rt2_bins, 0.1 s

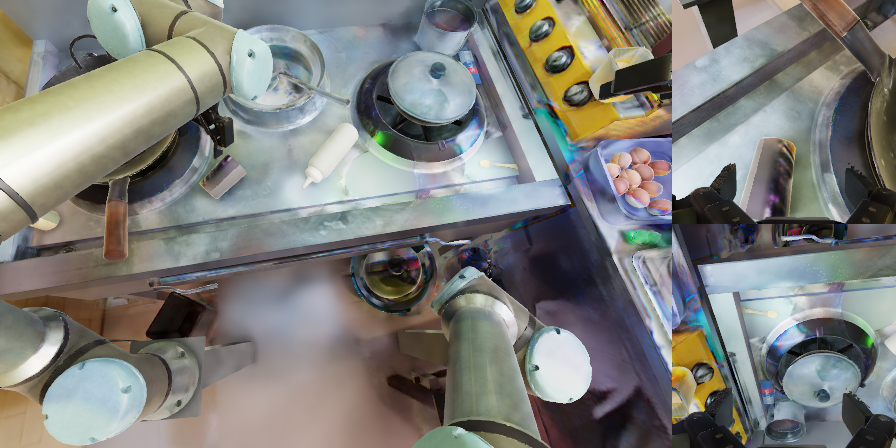R 369 -435 431, 47 -2 -88, 2 100 -1, 87. L 484 270 164, -30 30 -91, 55 83 9, 88. Camera 82 16 753, 32 -6 -94, -6 -100 4

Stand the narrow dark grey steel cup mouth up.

0 128 128 128 128 128 128 2 134 119 114 132 141 122 0
